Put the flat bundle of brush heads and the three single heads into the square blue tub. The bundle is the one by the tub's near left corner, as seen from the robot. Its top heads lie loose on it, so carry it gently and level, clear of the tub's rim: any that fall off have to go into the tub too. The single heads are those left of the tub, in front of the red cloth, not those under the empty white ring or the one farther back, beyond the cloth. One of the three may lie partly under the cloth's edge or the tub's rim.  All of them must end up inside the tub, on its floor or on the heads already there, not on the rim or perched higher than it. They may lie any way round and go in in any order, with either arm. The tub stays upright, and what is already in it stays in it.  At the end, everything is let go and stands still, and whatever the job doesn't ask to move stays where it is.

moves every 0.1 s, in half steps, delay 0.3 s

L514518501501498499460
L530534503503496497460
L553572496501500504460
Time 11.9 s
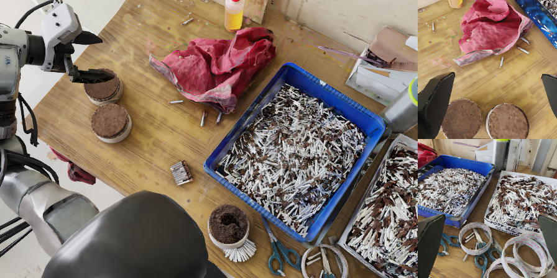C570 R550635228528526592596502471082e510651177 L447642342576560526537493407082e409634293

L566598492499502514473
L573624488493506534486
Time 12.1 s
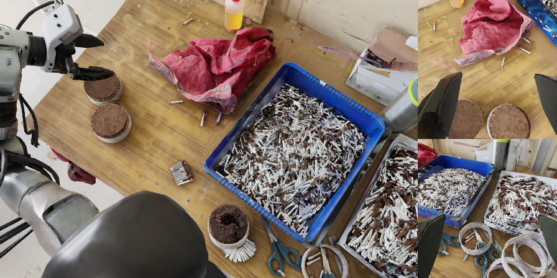C570 R550635228528526592596502471082e510651177 L448644343576559527538494408058e409635293

L573632488488510549500
L566634489480514564500
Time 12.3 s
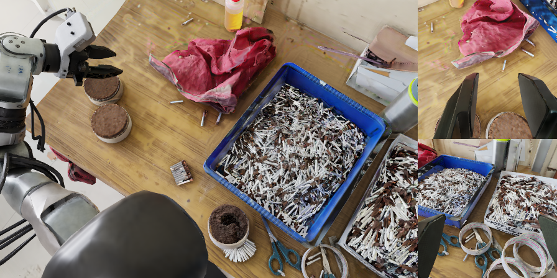C570 R550635228528526592596502471082e510651177 L452650343575559529539495408031e410639293

L557628492478516571500
L534612493480508558500
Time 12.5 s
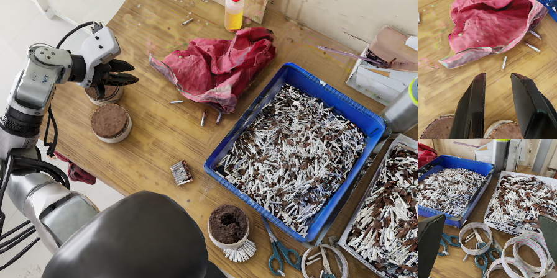C570 R550635228528526592596502471082e510651177 L459660343570567527538498407023e412642295

L516598494484504544500
L498568491489500526500
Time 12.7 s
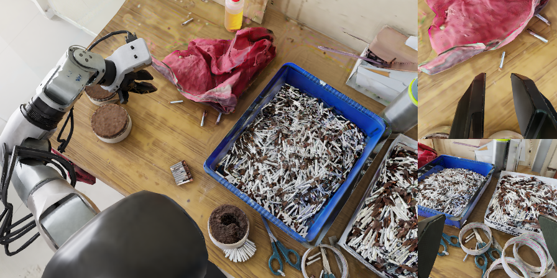C570 R550635228528526592596502471082e510651177 L467669343558578521532501405023e417640300

L494528500496498514500
L493508501
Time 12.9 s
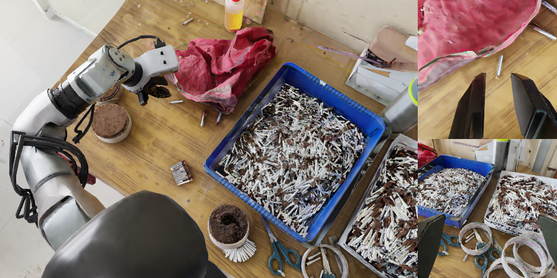C570 R550635228528526592596502471082e510651177 L471677342547587515529501404023e424638305

hold
L503496506
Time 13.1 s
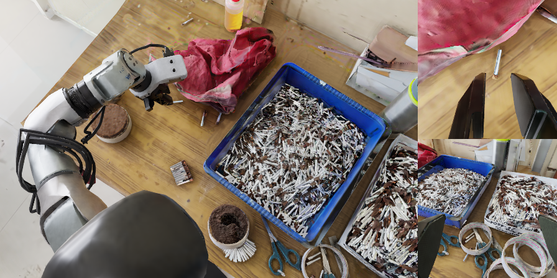C570 R550635228528526592596502471082e510651177 L471683341540591511529499404023e426639307

L504494504
L503496503
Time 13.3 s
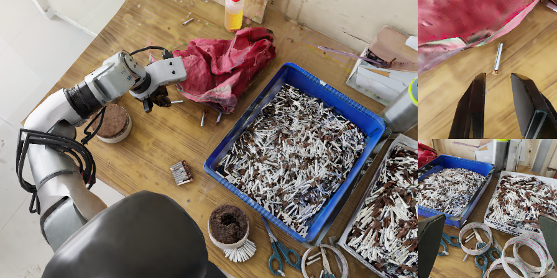C570 R550635228528526592596502471082e510651177 L470684341538592511529499404023e427639307

L501496501
hold
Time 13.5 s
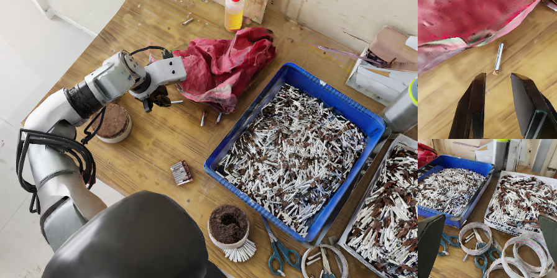C570 R550635228528526592596502471082e510651177 L470684341538592511529499404023e427639307

hold
L506502500
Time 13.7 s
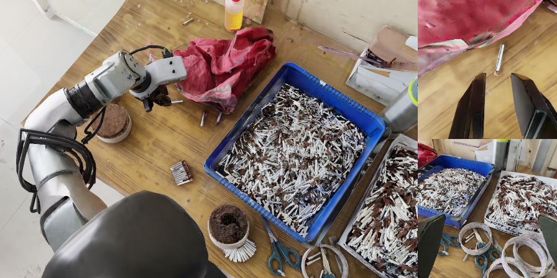C570 R550635228528526592596502471082e510651177 L471683342538592511529500404023e427639307

L508508500501502499500
L507508502
L504510502
L506514500
L506512500
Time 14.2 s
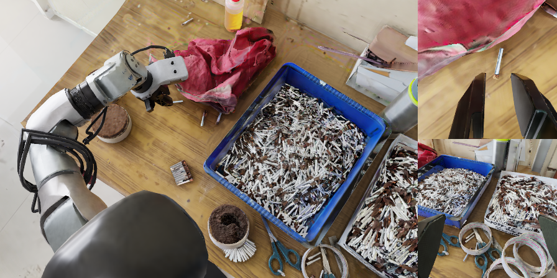C570 R550635228528526592596502471082e510651177 L472684342539591512529500404023e427640307

L504510502500502500500
L503512503
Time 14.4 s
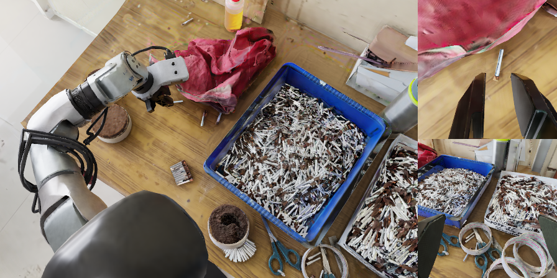C570 R550635228528526592596502471082e510651177 L472684342539591512529500404023e427640307

L504510502
L503512500
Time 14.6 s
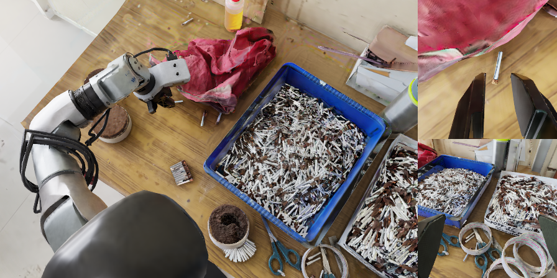C570 R550635228528526592596502471082e510651177 L472685342539591512529500404023e428641307

L501512501
L500516500
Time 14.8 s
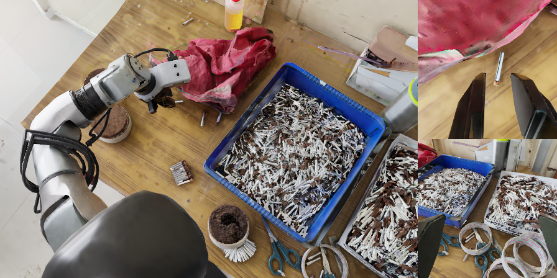C570 R550635228528526592596502471082e510651177 L473686342539591512528500404023e428642307

L497518500
L500500500
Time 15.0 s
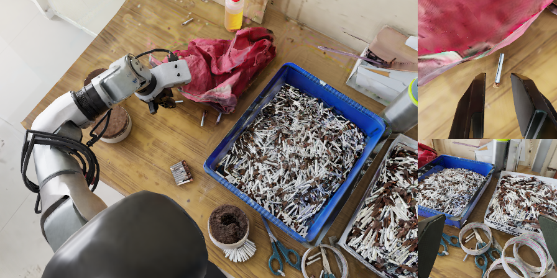C570 R550635228528526592596502471082e510651177 L473687342539591511528500404023e428642307

L500500500500500500500
hold
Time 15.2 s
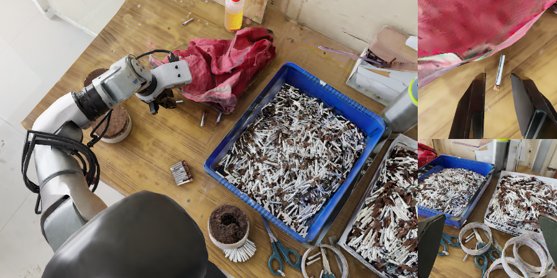C570 R550635228528526592596502471082e510651177 L473688342540591512528500404023e428642307

hold
L499502499500500500477
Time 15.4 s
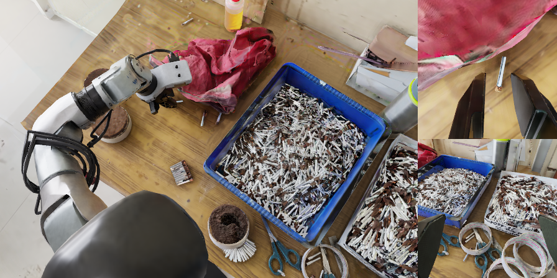C570 R550635228528526592596502471082e510651177 L473688342540591512528501404023e428643307

L499502499500500500477
L500502500500500500490
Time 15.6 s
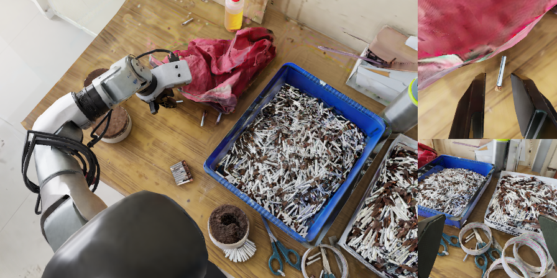C570 R550635228528526592596502471082e510651177 L473688342540591512528501404023e428643307

hold
hold
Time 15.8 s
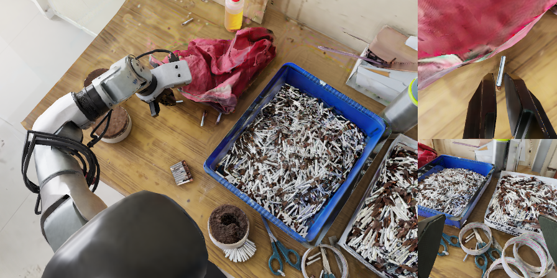C570 R550635228528526592596502471082e510651177 L473688342540591512528501404006e428643307

hold
L498490491
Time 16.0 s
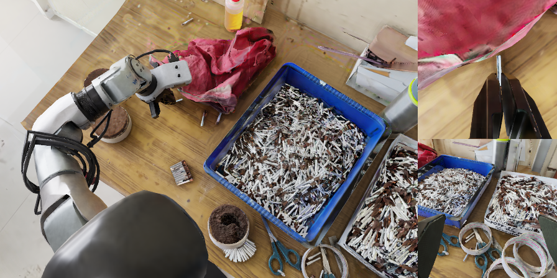C570 R550635228528526592596502471082e510651177 L473688342540591512528501404003e428643307

L497478484
L493454471
L495436464
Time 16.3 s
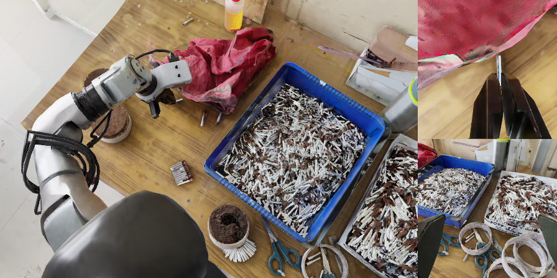C570 R550635228528526592596502471082e510651177 L473688342540591512528501404003e428643307

L495434462
L496442463
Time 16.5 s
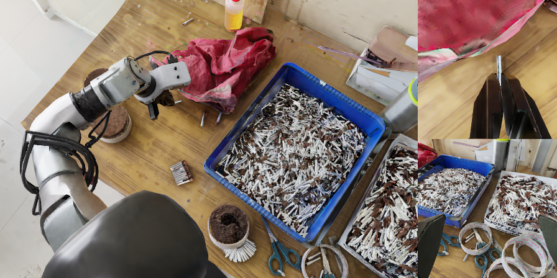C570 R550635228528526592596502471082e510651177 L473686341539591512528500404003e427642306

L498462477
L499482490
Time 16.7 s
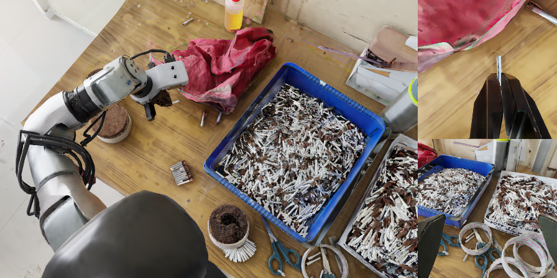C570 R550635228528526592596502471082e510651177 L472681338539591512528501404003e426640306

L499492499
L499494501
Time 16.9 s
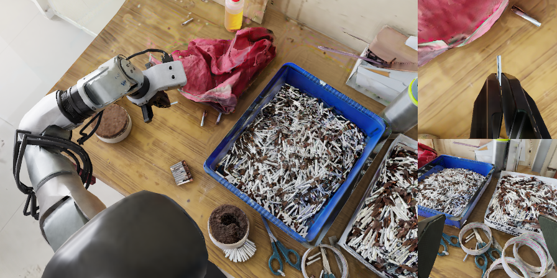C570 R550635228528526592596502471082e510651177 L472676335540591512528500404003e425638306

L499494501
L499496501
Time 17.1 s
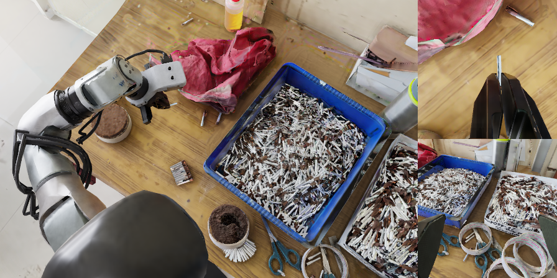C570 R550635228528526592596502471082e510651177 L472675334540591512528500404003e424638306

hold
hold
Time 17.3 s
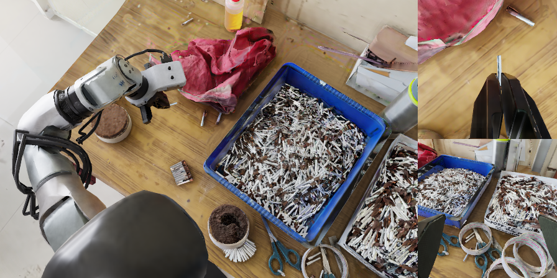C570 R550635228528526592596502471082e510651177 L472675334540591512528500404003e424638306

hold
hold
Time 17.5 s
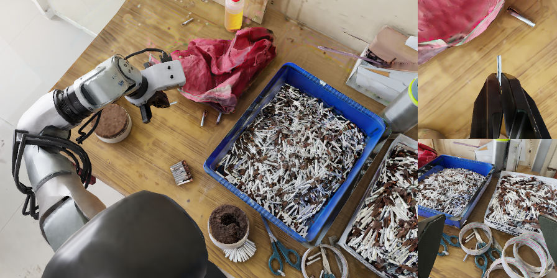C570 R550635228528526592596502471082e510651177 L472675334540591512528501404003e424638306

L509480492500506500498
L518462484499514501498
L549454456498534504498
L571464430497550508498
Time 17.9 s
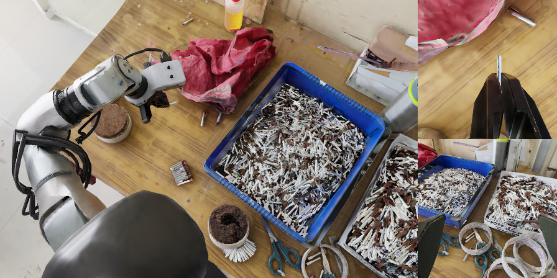C570 R550635228528526592596502471082e510651177 L472674334540591513528501404003e424637306

L587482408495566513498
L586498404496574517498
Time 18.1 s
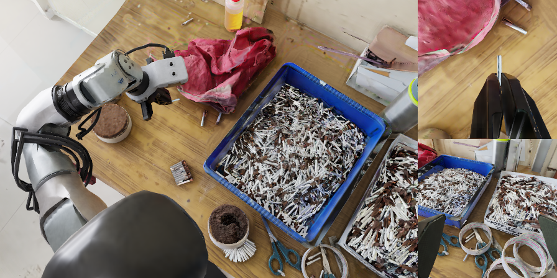C570 R550635228528526592596502471082e510651177 L475669333542590512522503403003e426634307

L588510407499576517498
L591516407499580517498
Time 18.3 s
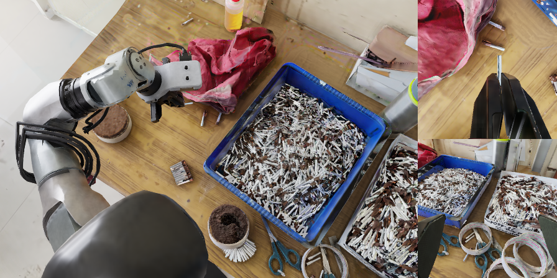C570 R550635228528526592596502471082e510651177 L483663327544590505505504400003e431631310

L589532414499574514498e597490506
L586544425502566511498
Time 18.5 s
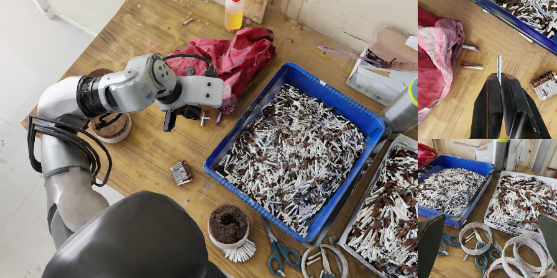C570 R550635228528526592596502471082e510651177 L492662319541591495482503402003e438629312

L562568444501550507498
L543578467504534504498
